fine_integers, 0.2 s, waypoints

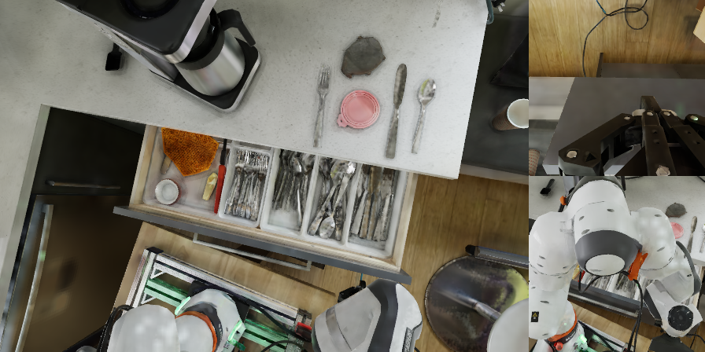R 212 -339 -79, 29 4 -96, -14 99 -1, 0. Camera 384 -153 753, 1 18 -98, 33 -93 -16
21237,-33885,-7917,-2003,28364,228,6

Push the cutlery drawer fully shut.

21397,-33591,-7528,-2016,28272,309,0
